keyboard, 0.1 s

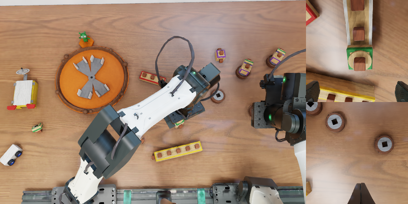R 298 687 206, 0 92 39, 100 -1 2, 0. L 84 795 219, 0 100 -8, 89 4 46, 75. Camera 887, 0 95 32, 100 0 0

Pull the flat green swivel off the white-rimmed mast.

-
